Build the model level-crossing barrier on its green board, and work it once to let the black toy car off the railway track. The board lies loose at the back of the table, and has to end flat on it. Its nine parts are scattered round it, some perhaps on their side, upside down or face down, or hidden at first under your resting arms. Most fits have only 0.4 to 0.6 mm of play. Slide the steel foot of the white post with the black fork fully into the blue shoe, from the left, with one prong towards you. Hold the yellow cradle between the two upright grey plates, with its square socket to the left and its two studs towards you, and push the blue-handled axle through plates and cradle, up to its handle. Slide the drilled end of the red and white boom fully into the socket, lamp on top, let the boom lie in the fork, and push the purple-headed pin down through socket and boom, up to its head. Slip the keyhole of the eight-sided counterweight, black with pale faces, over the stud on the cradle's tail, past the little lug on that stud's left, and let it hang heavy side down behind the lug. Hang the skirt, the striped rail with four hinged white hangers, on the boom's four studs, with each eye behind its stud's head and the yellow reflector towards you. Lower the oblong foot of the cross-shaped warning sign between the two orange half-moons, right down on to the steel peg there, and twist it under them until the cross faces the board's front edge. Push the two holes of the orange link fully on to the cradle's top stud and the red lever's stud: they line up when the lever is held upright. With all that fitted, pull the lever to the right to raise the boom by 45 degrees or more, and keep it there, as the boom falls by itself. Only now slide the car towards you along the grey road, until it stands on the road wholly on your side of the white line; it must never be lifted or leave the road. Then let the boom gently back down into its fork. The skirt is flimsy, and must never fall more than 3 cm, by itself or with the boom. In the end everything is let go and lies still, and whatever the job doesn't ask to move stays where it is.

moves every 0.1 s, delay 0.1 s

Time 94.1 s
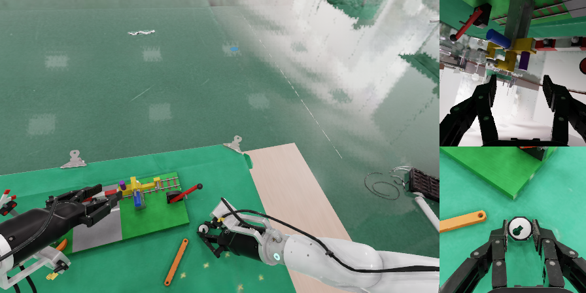C551 R507683321443571542558499582031e596571252 L450648329543552574410527533058e396573201

R491477505523478488490 L497488498480482464500
R483475504530472485490 L496492498479481464500
R476473505534469483490 L495492499479480463500
R470474504535468483490 L495493500479480463500
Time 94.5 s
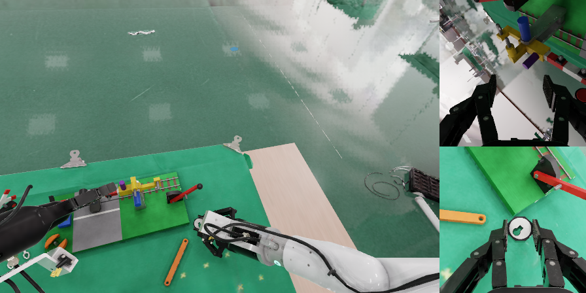C551 R502674322441566546525461588031e597567255 L448644328550550571433574495059e396571203

R466474506536467483490e488496512 L496495499479480463500
R465475506537468482490 L496494500479481463500
R465478504536469481490 L496495500479481463500
R465478506535470480490 L495494500479481463500
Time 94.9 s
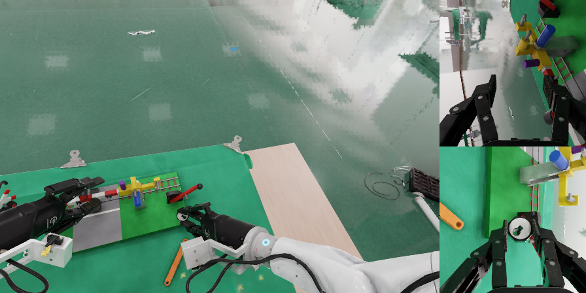C551 R492666323436559549477424561031e593565259 L446643327553545571479589460059e397571204

R465477510536471480490 L497494500480481463500
R471482513532475482490e478493515 L496496500481482465500
R478488514528479483490 L497497499482484467500
R487493515518488489490 L497497499487489476500
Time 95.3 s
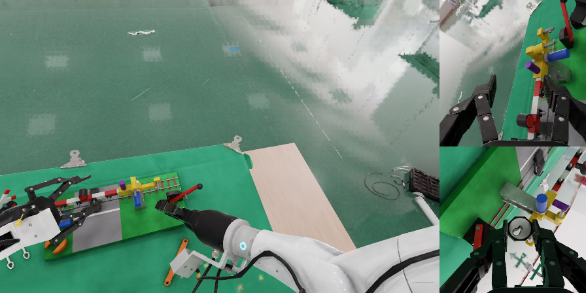C551 R479659326432554550437423496031e583561266 L443642327555538575543564436059e399573206

R490495514508494495490 L499498500492493484500
R493497513503498498490 L501498500497497492500
R495497510 L502498500
R496498505 L502498501
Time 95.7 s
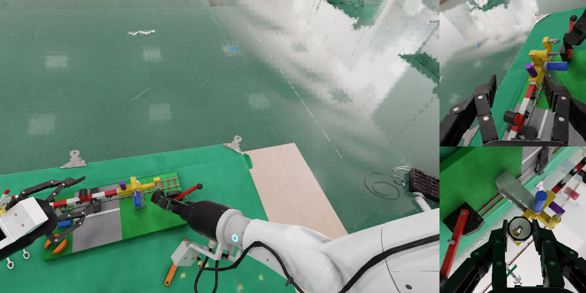C551 R476658331432553550432429482031e579560269 L442641326555535576560547435059e400575207

R498497503 L501498501
R498498502 L502498501
R498498501 L501498501
R498498501 L501499501
